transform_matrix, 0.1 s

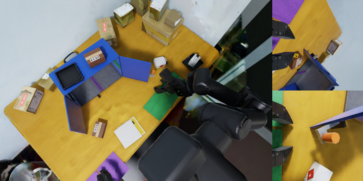R 307 -337 13, 52 4 -86, 7 -100 0, 61. L 191 249 91, 93 -16 -34, 10 -78 62, 35. Camera 163 26 1028, 21 -22 -95, -73 -69 0
right matrix: 0.854 0.071 0.516 0.307 0.060 -0.997 0.038 -0.337 0.517 -0.002 -0.856 0.013; gripper: 0.061
left matrix: 0.360 0.097 0.928 0.191 0.611 -0.776 -0.156 0.249 0.705 0.623 -0.339 0.091; gripper: 0.035

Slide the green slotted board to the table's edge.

right matrix: 0.857 0.087 0.507 0.273 0.074 -0.996 0.045 -0.339 0.509 -0.001 -0.860 0.011; gripper: 0.060
left matrix: 0.311 0.053 0.949 0.120 0.755 -0.620 -0.213 0.243 0.577 0.783 -0.233 0.081; gripper: 0.030
